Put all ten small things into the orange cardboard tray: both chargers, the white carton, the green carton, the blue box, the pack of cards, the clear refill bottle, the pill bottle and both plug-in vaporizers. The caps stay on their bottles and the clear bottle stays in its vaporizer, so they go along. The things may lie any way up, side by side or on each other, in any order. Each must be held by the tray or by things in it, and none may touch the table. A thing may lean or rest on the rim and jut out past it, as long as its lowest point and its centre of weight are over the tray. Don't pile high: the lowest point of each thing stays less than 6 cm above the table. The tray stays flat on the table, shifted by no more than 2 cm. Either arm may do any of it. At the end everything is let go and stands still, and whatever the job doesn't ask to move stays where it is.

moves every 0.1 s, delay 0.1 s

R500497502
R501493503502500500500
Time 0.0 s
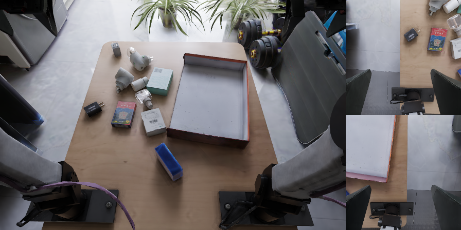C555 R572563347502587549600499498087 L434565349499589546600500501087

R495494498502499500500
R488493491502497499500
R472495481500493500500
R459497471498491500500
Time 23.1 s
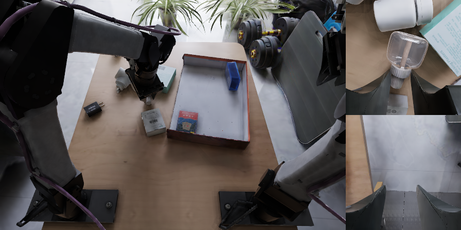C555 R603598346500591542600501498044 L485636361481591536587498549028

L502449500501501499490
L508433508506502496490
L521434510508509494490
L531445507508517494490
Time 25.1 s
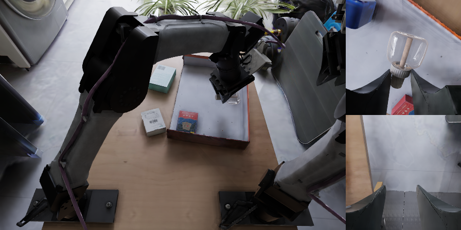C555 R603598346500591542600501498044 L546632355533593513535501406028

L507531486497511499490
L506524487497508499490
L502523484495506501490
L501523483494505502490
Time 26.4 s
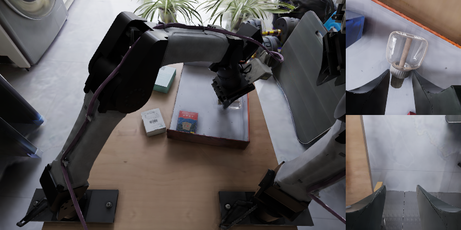C555 R603598346500591542600501498044 L547636355535593512530501405060

L510487499499504496500
L511476498500504495500
L509464498500504495500
L498459497500503495500
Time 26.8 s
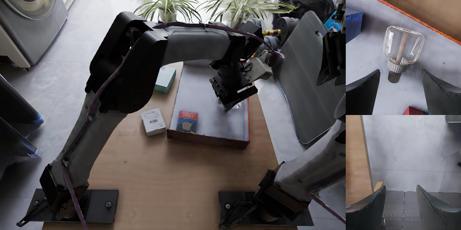C555 R603598346500591542600501498044 L547632355534594511529500404061

L487459496499501496500
L464464495499499495500
L447467495501497492500
L434473494502496491500
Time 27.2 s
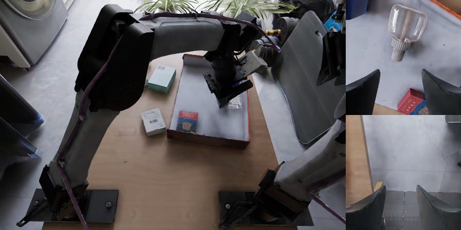C555 R603598346500591542600501498044 L536627355533594511533499406061

L428478493502496491500
L426483490502497492500
L427487490502498492500
L429488490503498491500
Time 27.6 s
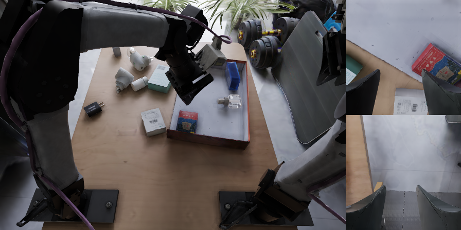C555 R603598346500591542600501498044 L508624354535592517544499410061

L430488491503499491500
L431489491504499491500
L432489492504500491500
L433491491504501491500
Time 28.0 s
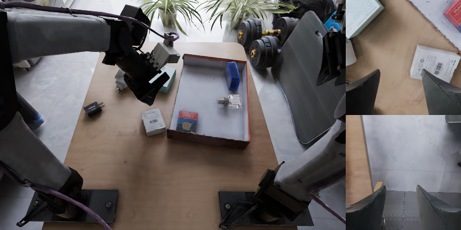C555 R603598346500591542600501498044 L480623353537590523555498416061

L434492491505502492500
L437493492505503492500
L439493494506503492500
L452496497507505492500
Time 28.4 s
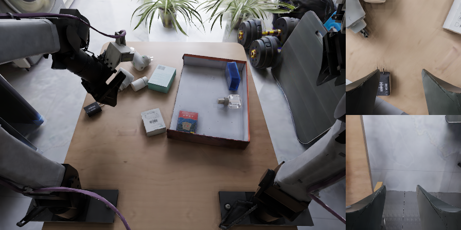C555 R603598346500591542600501498044 L452623351538589526563496423061

L464500498508506493500
L485504499506508494500
L498510498504508494500
L508508498502507494500
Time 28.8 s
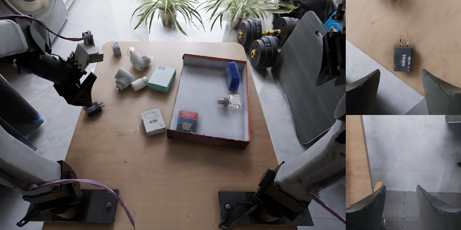C555 R603598346500591542600501498044 L440624351540587530563498422061

L509504499502505494500
L509500500503504495500
L509499500502504495500
L509499499502503495500
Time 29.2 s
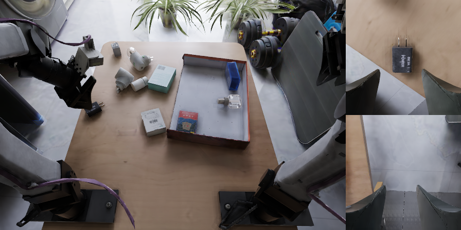C555 R603598346500591542600501498044 L440626351541586529561498421061

L509499500502503495500
L510499500502503495500
L509499500502503495500
L509499499502503495500
L509499500502503495500
L509499500502503495500
L510499500502503495500
L509499500502503495500
L509499500502503495500
L509499500502503495500
L510499499502503495500
L510499499502503495500
L508499500501502495500
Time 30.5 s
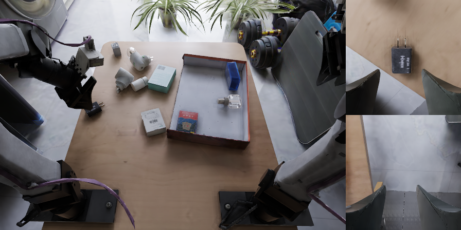C555 R603598346500591542600501498044 L441626351542586529561497420061

L507498500502502496500
L506498501502502496500
L506498500501502497500
L506498500501502497500
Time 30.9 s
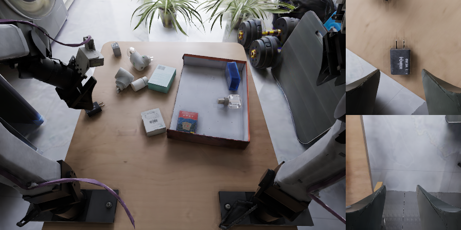C555 R603598346500591542600501498044 L441626351543585529560497420061

L505498500501502497500
L505498501501502497500
L506498501501502497500
L504510500500501497500
L501521500499501496500
L502528498498501496500
L504528497498501496500
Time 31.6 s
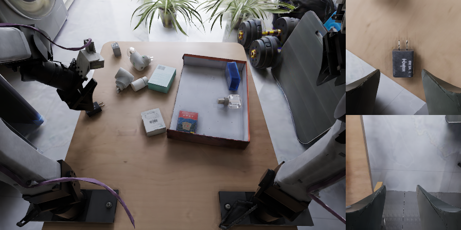C555 R603598346500591542600501498044 L440631351543586529561496421061

L506521498500502497500
L506517498500502497500
L506512497500502497500
L506508498500501497500
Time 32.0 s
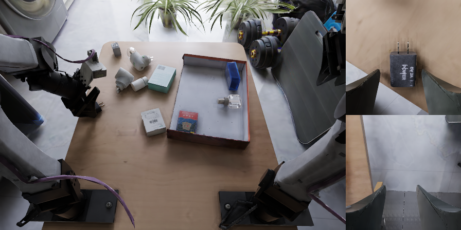C555 R603598346500591542600501498044 L440637351543586529561496421061

L506505497500501497460
L506505495499501497460
L506505494498501496460
L506505494498501496466
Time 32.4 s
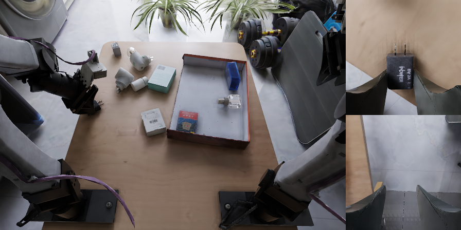C555 R603598346500591542600501498044 L440638352543585530561498420035

L507505494498501497466
L507505494498501497466
L504483501501501498490
L502462508505501499490
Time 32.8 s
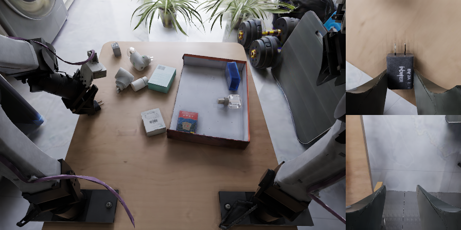C555 R603598346500591542600501498044 L440637352543585530561497421035

L512444512506502499490
L521430520510503500490
L543438523510502500490
L562453521508500499490
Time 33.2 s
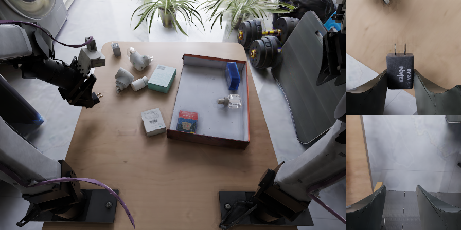C555 R603598346500591542600501498044 L446623354544585530558498419035

L576475517502498498490
L580487518499494497490
L581490518498492497490
L581493518497491497490
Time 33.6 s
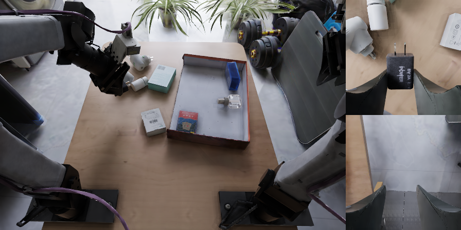C555 R603598346500591542600501498044 L472620359545584530554500416035

L581493518498491498490
L582491520499491498490
L582490520500491498490
L582490521501491498490
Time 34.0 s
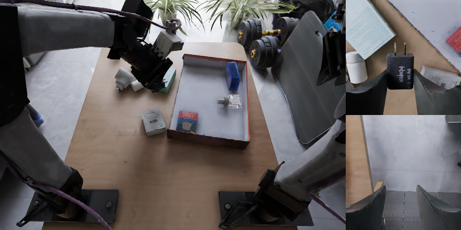C555 R603598346500591542600501498044 L500621363544585528556498417035

L583490521502492498490
L584489521502493498490
L580494518501493498490
L576500516501494498490
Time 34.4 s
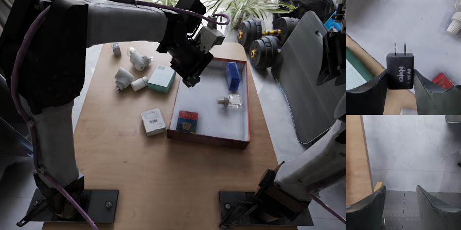C555 R603598346500591542600501498044 L527621369543585530559499419035

L560516513501494498490
L547528510501495498490
L524536503500496500490
L509538498499497501490
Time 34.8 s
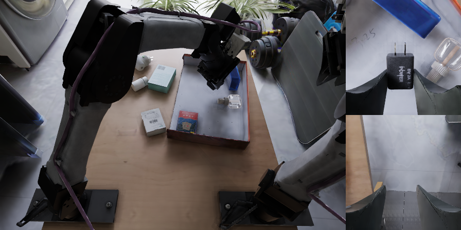C555 R603598346500591542600501498044 L543632371542585531561498421035

L503526496
L501520493
L502514494
L502510494
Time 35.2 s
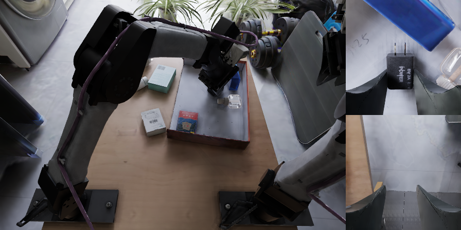C555 R603598346500591542600501498044 L543637372542585532562498422035

L502510493
L502510493
L501510493
L501510493
L501510493
L501510493
L501510493
L503503497499500501515
L504496501500500500515
L506492503501500499513
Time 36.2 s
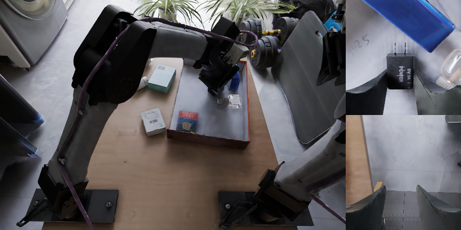C555 R603598346500591542600501498044 L543637372542585532562498422048

L506489505
L506474505503500498500
L507459506504500497500
L502441509504498496500
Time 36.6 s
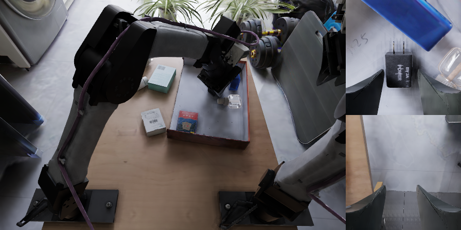C555 R603598346500591542600501498044 L543636371540586530563498422049

L497425513505496495500
L478429517504490497500
L460437521503484498500
L439452527502477500526
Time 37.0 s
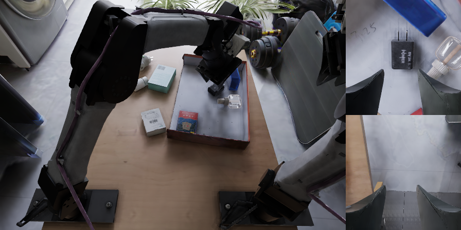C555 R603598346500591542600501498044 L536626372535589529567498426049

L428466530500472501526
L423475527498471502527
L421482523497470503513
L435491518498475502508
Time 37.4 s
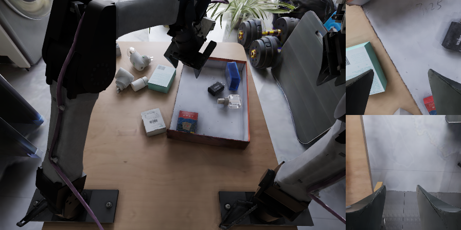C555 R603598346500591542600501498044 L511622382520592533586499450086

L448498514499479501500
L469498507500487500500
L485497504502492499500
L495491504504496498500
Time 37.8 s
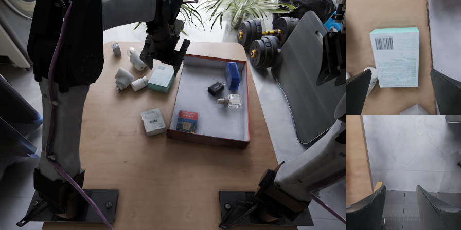C555 R603598346500591542600501498044 L498627385512594532594500466086

L498488502503498498500
L499485502503499498500
L500484502504499498500
L500484502504499498500
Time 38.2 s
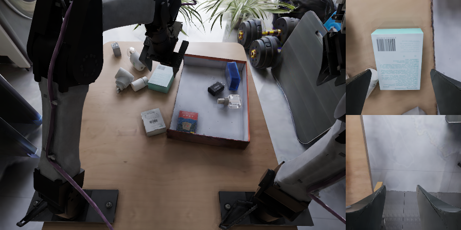C555 R603598346500591542600501498044 L498628385512594532594500466086

L500484502504499498500
L500483503504499498500
L500482503504499498500
L500482503504499498500
L500482503504499498500
L500482503504499498500
L500482503504499498500
L500483503504499498500
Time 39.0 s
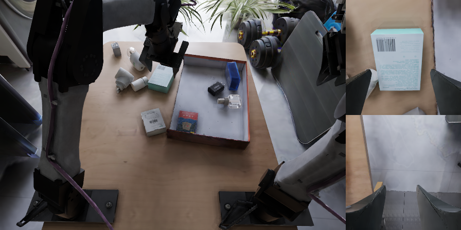C555 R603598346500591542600501498044 L498628385512594532594500467086

L500485502503499499500
L499491501
L499497501
L499497501
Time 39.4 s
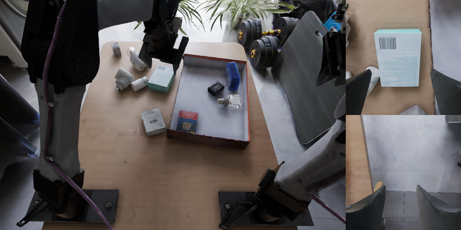C555 R603598346500591542600501498044 L498625385512593534594500467086

L499497501
L499497501
L499497501
L499497501
L499497501
L500497501
L500497502
L500497502
L501497502
L497509503
L493520504499499500500
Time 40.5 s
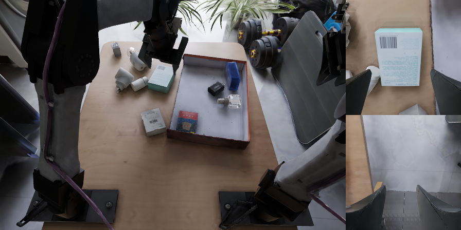C555 R603598346500591542600501498044 L498625385512593535595500467086

L492530502
L493538498496499501500
L496539495496500502500
L498538493495501502500
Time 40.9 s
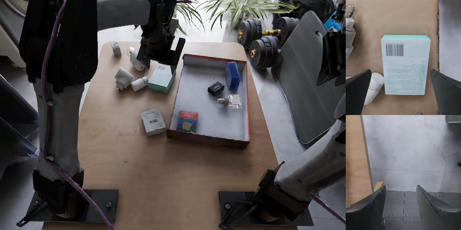C555 R603598346500591542600501498044 L496629388513592538595499469086

L498539492495501502500
L498539493495501502500
L498538492494501503500
L498535492493501503500
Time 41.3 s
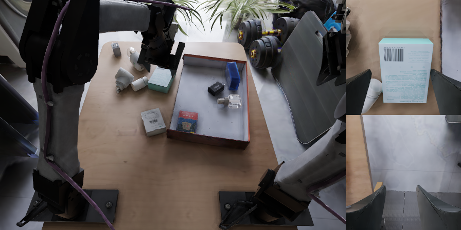C555 R603598346500591542600501498044 L496632388513591539595499469086

L498531492494501502460
L498528493494501502460
L498527493494501502460
L498526493495501502460
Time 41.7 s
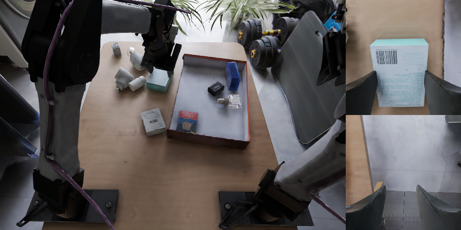C555 R603598346500591542600501498044 L496634388513591538595499469064

L498527492494501502460
L498527492494501502460
L500500498498501501490
L503473504501501499490
L509456500
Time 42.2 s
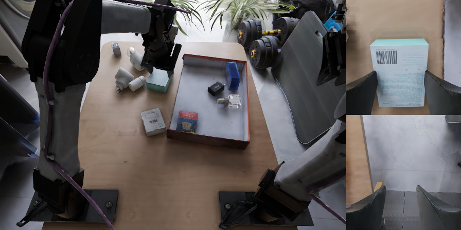C555 R603598346500591542600501498044 L495633386512593535595500469064

L516443502504502498490
L525455486504501498490
L534472470502501499490
L548488451500500499490
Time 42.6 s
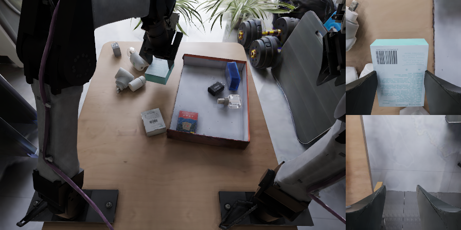C555 R603598346500591542600501498044 L499619383512592537595500469064

L554500441498497500490
L554506437498495500490
L552506437499493500490
L553505441499492500490
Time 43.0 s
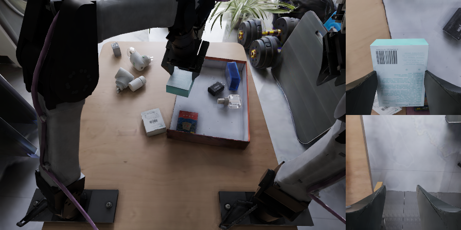C555 R603598346500591542600501498044 L519618363513592536595500468064

L557503444500491500490
L554502450501491499490
L553502458502491498490
L534520468500491502490
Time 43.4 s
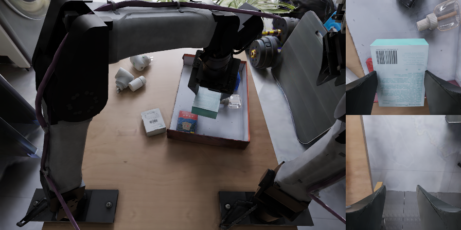C555 R603598346500591542600501498044 L536615344513592537596498471064

L519535476499493505490
L506550487498494505490
L500561494499496505490
L495565495498498506490
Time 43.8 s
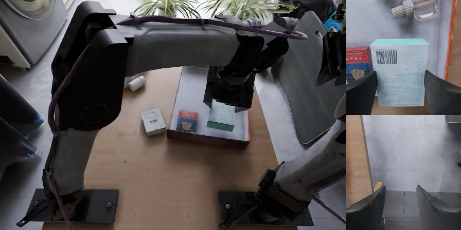C555 R603598346500591542600501498044 L542622339512591539597496477064

L492565493497500508490
L493552493497500507490
L494540493498501506490
L495530494498501506490
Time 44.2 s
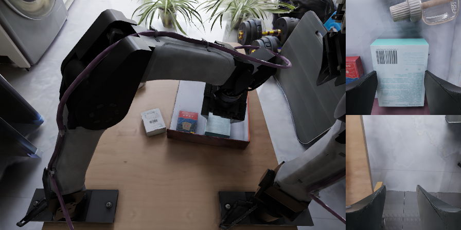C555 R603598346500591542600501498044 L541633339510592538598498478064

L495528494498501506490
L495528494498501505490
L495528494498501505490
L495528494498501506490
L495528494497501506490
L495528494497501505490
L495528494498501505490
L502507498499501503521
L509486501500501500521
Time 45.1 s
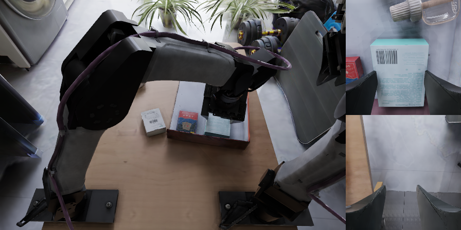C555 R603598346500591542600501498044 L541633339510592539598499478065

L510485502501501500518
L512488503
L505490499
L503484498500501500500
